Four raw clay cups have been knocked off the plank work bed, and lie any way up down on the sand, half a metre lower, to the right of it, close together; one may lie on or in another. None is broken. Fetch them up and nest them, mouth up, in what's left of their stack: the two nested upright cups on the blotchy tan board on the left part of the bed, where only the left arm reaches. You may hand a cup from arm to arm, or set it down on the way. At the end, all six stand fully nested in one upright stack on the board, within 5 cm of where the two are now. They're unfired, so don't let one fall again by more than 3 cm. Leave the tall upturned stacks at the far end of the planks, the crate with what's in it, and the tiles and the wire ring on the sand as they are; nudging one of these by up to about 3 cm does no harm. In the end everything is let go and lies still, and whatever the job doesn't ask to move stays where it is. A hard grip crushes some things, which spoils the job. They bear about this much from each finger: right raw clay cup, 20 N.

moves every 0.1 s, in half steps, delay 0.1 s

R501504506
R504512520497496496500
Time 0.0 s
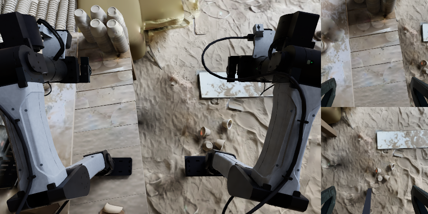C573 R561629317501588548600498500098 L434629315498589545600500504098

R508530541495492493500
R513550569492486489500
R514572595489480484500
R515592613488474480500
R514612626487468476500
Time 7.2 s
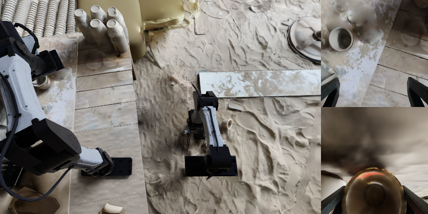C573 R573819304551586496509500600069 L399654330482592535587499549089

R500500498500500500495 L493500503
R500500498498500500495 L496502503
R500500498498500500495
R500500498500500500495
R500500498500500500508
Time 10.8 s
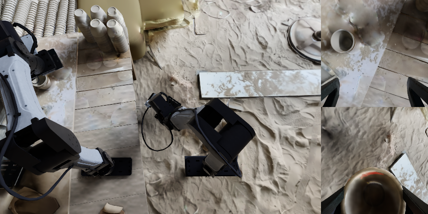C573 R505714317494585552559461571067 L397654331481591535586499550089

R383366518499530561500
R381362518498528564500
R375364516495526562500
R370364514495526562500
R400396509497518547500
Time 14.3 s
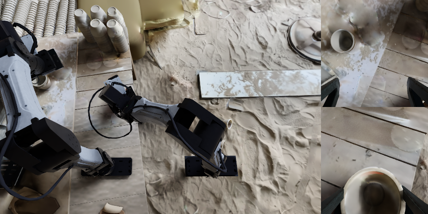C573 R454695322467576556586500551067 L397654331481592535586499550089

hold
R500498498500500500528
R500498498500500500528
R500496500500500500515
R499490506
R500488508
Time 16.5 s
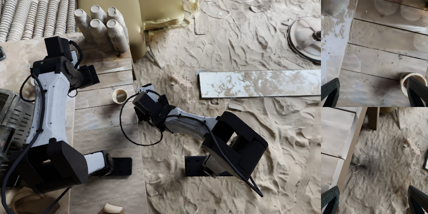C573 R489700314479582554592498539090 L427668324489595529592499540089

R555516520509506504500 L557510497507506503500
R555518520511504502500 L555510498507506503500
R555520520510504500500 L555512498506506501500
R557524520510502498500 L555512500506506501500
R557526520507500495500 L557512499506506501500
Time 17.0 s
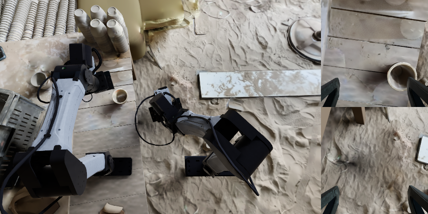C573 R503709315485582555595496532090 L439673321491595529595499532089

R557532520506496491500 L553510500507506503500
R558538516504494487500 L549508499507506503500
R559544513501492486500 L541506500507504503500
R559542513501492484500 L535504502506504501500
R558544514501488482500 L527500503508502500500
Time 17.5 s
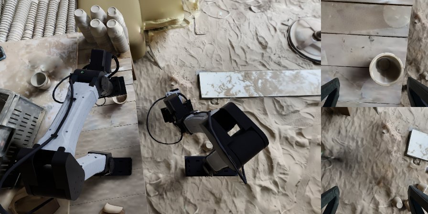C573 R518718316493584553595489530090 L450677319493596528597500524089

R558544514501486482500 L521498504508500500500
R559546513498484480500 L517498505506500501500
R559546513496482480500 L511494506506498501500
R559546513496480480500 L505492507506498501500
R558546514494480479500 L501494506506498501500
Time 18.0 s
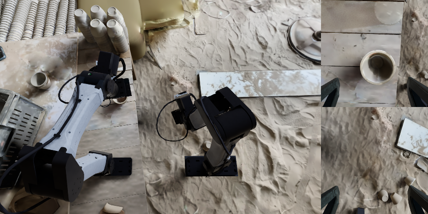C573 R532729316503588547592479533090 L454678319494596529597500522089

R559548511494480481500 L499494506506498501500
R559548513492480481500 L501494506506498501500
R559548519493480483500 L501492506506498501500
R559548521493480483500 L501492504
R559548519491480485500 L500494502
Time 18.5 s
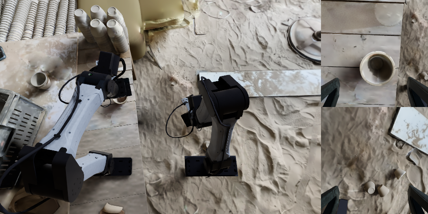C573 R546741315512591539587471541090 L454678319493595530597500523089

R560550515487480486500
R561552513486480488500
R563554509484478489500
R564554502484478491500
R563556498480478492500
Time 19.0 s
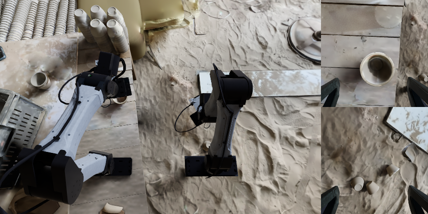C573 R560752317518594531582469548090 L454677319493595532597499523089

R560558497480478494500
R558558497479476496500
R559562487477476498500
R558564483474476501500
R557564479474476503500
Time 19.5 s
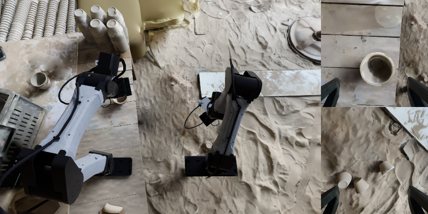C573 R575763320520595523577470556090 L454677319493595532597499523089

R555564479472474505500
R552564476473472507500
R550566474473472507500
R547566471474472511500
R545566469474470513500
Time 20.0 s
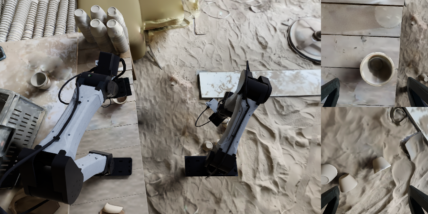C573 R590774321519597515571476566090 L454677319493595532597499523089

R543566469474470515500
R543566469474468515500
R539566470475468517500
R535562469475468519500
R514548467479474518500
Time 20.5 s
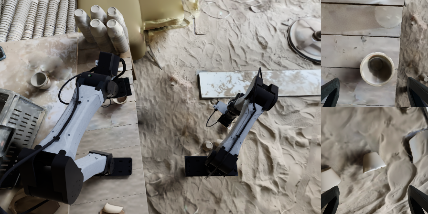C573 R605786322516598508563484576090 L454677319493595532597499523089

R504542465481476518500
R497538464481478520500
R498538470483480517500
R497532472487482517500
R494528469487484517500
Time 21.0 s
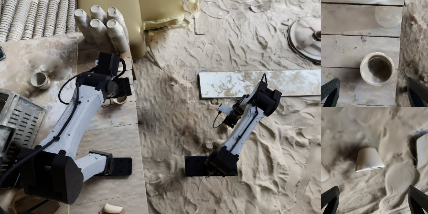C573 R612793321511599503555491583090 L454677319493595532597499523089

R490526469489486516500
R489524472488488514500
R487522474488490514500
R489522476490490514500
R489522476490490514500
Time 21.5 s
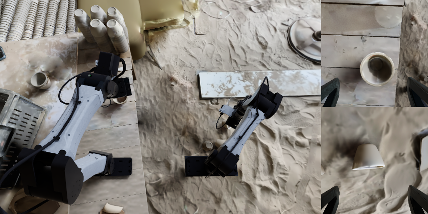C573 R615796321509600501551494586090 L454677319493595532597499523089

R485518472490492514500
R480514471492494512500
R477512474492494512500
R475510476492494512500
R477510476494496511500
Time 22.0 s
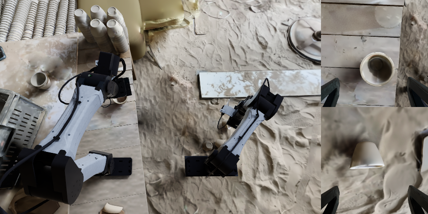C573 R616797321508600500550496587090 L454677319493595532597499523089

R477510478494496511500
R480510479494498509500
R484508483495498507500
R492504491
R498500498
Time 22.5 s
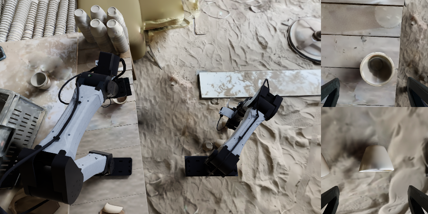C573 R613798318503600497548501588090 L454677319493595532597499523089

hold
R503498504
R503498504
R503498504
R503498504
R503498504
R503498504
R503498504
R502498502
R505526505500492500500 L502520502
R506552509502484500500 L505538503
R505574507500484500500 L507552505
R493576493496488503500 L508550509
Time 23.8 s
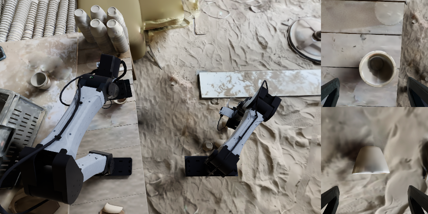C573 R615802320504600499545499589090 L454681318493595530597500523089

R487562486495492505500 L507540515
R490548488497494505500 L505530517506498499500
R497536493 L503524518506498499500
R499532496 L503520516
R497528493 L502518512
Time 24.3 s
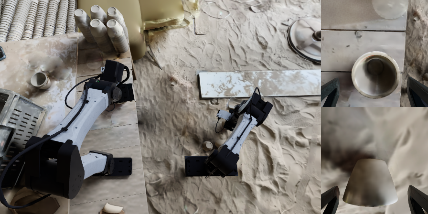C573 R615814320504600499542499591090 L455688318493595530598500522089

R494526489 L502516510
R492524487 L501516508
R492522489 L501514508
R492520491496498503495 L501516508500496502495
R494520491496500503495 L501518508500496502495
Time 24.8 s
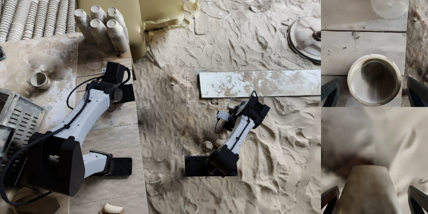C573 R615818319504600499541499591089 L456691319494595531598500522088

R494516491496500503495 L501516506500496502495
R494510491496500503495 L497510505502496502495
R492506489496500503495 L497504505502496502495
R494504491498500502495 L495502507502496502495
R495506493498500502495 L495502505502496502495
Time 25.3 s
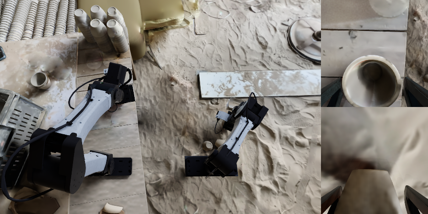C573 R615819319503600499541500591080 L456693319494595531598500522079

R495506493498498502495 L495502505502496502495
R495504493498498502495 L497502505500498502495
R495504493498500500495 L496502503500498500495
R497502496498500500495 L498502500500498500495
R498502498498500500495 L498500502500500500495
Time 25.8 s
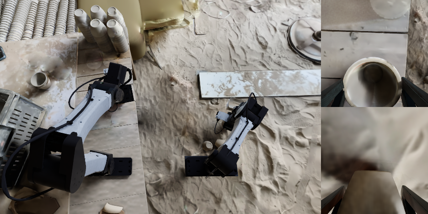C573 R614820319503600498541500591071 L456693320493595531597500523071

R498502498500500500495 L500500500500500500495
R500500500500500500495 L500500500500500500495
R500498502500500500495 L500500500500500500495
R500498502500500500495 L500500500500500500495
R500498502500500500495 L500500500500500500508
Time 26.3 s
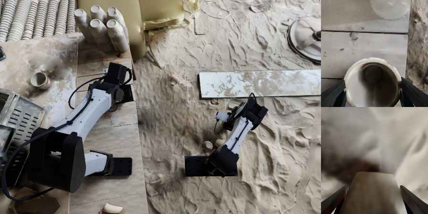C573 R614820318502600498541501591067 L456693320493595532597500523068

R502498502500500500508
hold
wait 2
R516478517504500497500 L500492500
R529454533507500493500 L500486500
R531448537507500493500 L500484500
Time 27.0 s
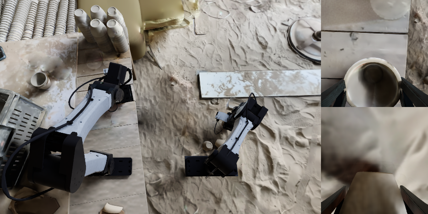C573 R614820318502600497541502591067 L456693320493595532597500523068

R536432542509500492500 L500468500
R546420548512500490500 L500452500
R538408542510502490500 L485438505502492500500
R532402539510502490500 L471432510504486499500
R515400536513508493500 L453438509504478499500
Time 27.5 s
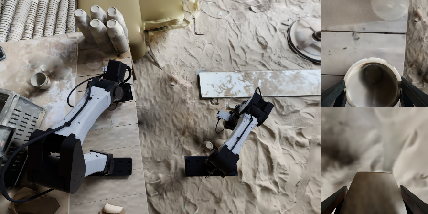C573 R613811317501600496541503591067 L455689320492595530597501524068

R502400532513514495500 L440448507502472500500
R486406531516522499500 L436458504502470500500
R474412533516528501500 L436460506502470500500
R460418538517532503500 L436462508502470500500
R454422539517536505500 L437464510502470502500
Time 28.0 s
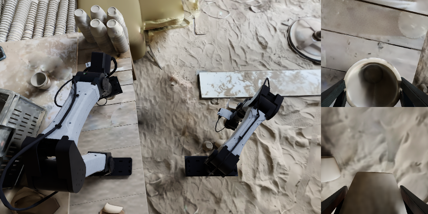C573 R607796315497600497549504587067 L444683322487595528591500542068

R453426540518540507500 L437468510502470502500
R450428538518542507500 L436476508500470502500
R448430538516542509500 L434478508500470500500
R446430537516544509500 L435478510500470500500
R442430539514544512500 L433476511502472502500
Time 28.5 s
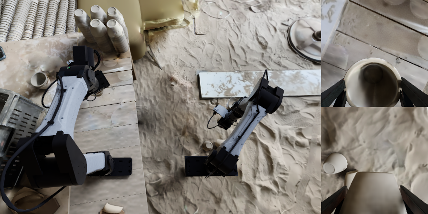C573 R593785314490599500566507575067 L432679324481595526581500559068

R440428538513544514500 L433476511502472502500
R447432541512540512500 L439476510502474502500
R446430539511540514500 L439476512500474502500
R442430539509542515500 L437478510500474502500
R442428537509540515500 L436478508500474500500
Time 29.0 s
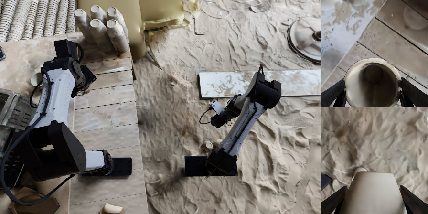C573 R580774314481598503580514558067 L420677327477595523569500572068

R438428536507540517500 L434478506500474500500
R435426535505540517500 L434476508500474502500
R435428535503540518500 L436476508500474502500
R431426531500538520500 L434478506500476502500
R428424528498538521500 L434478506500476502500
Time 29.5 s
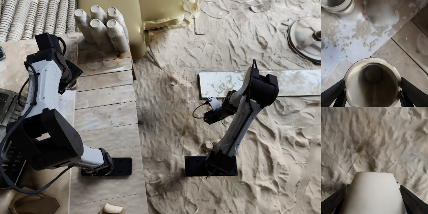C573 R567763315473596506589522540067 L407675329473594519556500583068

R427426524496536521500 L434478504500476502500
R424426518492536522500 L438478506500478502500
R422426519490536524500 L440480505500478500500
R424426516488534525500 L442480503500480500500
R421424515486534523500 L449482501498482500500
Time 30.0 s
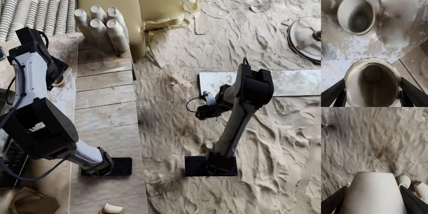C573 R554751316464593505591534522067 L395672332470594515543499590068

R421424513484532523500 L455484498498484500500
R421426511484532523500 L461484499498486500500
R420426509480532522500 L465486498498488500500
R420424507478532523500 L469486498498490500500
R420424507478530523500 L475488497498490502500
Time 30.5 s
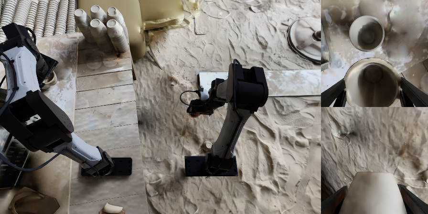C573 R540740317455589501589545502067 L387671333469594512535499594068

R418422509477530521500 L483488497498492502500
R419422513475528519500 L489490496
R420422517475528519500 L491490496
R420420517473528519500 L491490496
R421418513471528518500 L493490497
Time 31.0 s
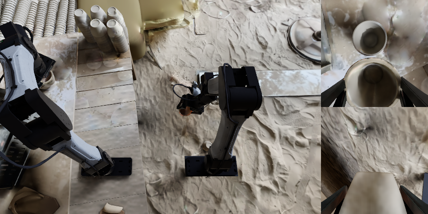C573 R525729317447584492584552482067 L385671333468594511532500595068

R425422510472526515500 L493490497
R423420511470524516500 L493492497
R420418509468524514500 L495496497
R425422510470524514500
R422418509470524512500
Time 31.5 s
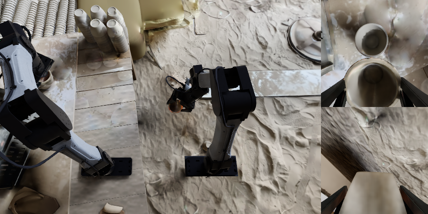C573 R512718317440578483577550461067 L384670333468594511531500595068

R422416507467524510500
R428420507469522510500
R426418508467522510500
R423416504465522509500
R429420503467520508500
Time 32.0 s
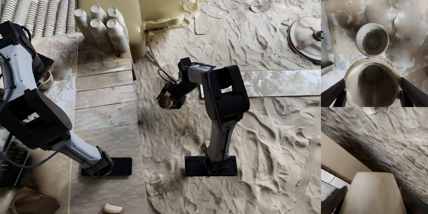C573 R499708318436573474571542443067 L384670332468594510531500595068

R425420502467520506500
R425422500462520505500
R431430499464518505500
R426432498462518503500
R424440494457518500500
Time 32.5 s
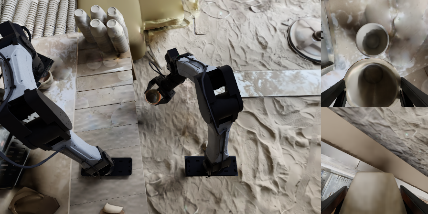C573 R486695319433567468564531430067 L384670332468594510531500595068

R426446494457516500500
R417448493461514499500
R415450492463514499500
R415454494465514498500
R436464494473512499500
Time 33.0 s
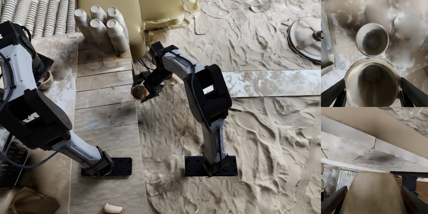C573 R471687319432561460559514421067 L384670332468594510531500595068

R444476496480510502500
R451484499486508503500
R449488501493504503500
R450488503497502507500
R454486505500502508500
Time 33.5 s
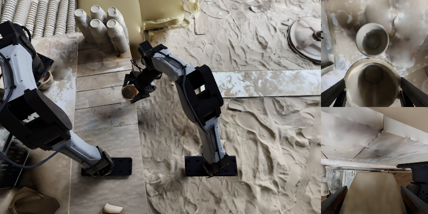C573 R463686318432559456556503417067 L384670332468594510531500595068

R459486508501502508500
R461486507501502508500
R461486507501502508500
R463486507501502508500
R465486507501502508500
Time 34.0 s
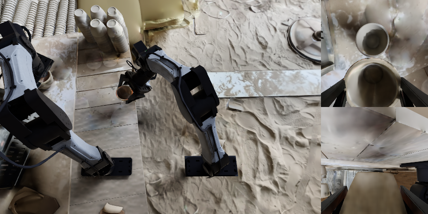C573 R458686317432558456556502417067 L384670332468594510531500595068

R471486508501500508500
R477486506504500509500
R481486506504500509500
R482486503501500508500
R482486503501500508500
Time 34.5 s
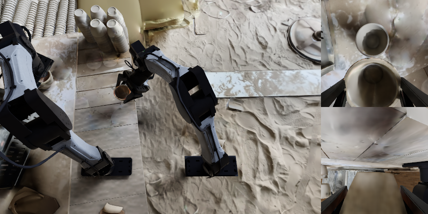C573 R456686318431558456555503417067 L384670332468594510531500595068

R484486501501500508500
R484486503503500507500
R488488502503500506500
R493490503
R496492503
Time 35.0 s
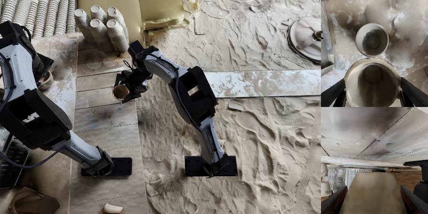C573 R454685318430557456555503417067 L384670332468594510531500595068

R498494502
R500494502
R500496500
R502496500
R500496500
R500496500
R502496500
R500496500
R500496500
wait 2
R500506500 L477498508
R500516500 L454498515
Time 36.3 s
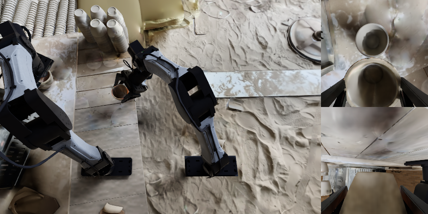C573 R454685318430556457555504416067 L384669333468594510531500595068

R502526500 L434504519
R502536500 L431514513495502497500
R505546495 L450536505493504495500
R505548495 L470548504493506495500
R505548495493500497500 L486548499493506495500
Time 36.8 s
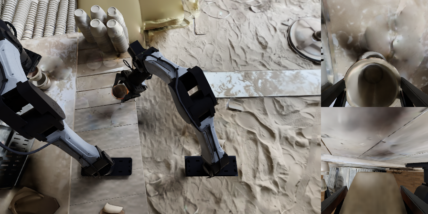C573 R454686319429556458555507417067 L371671337466593511528499596068

R505548495493500497500 L492546501495506497500
R505550495493500495500 L498546498
R507552493491500496500 L501548494
R506552491491500494500 L503544493
R508550490491500494500 L501540494
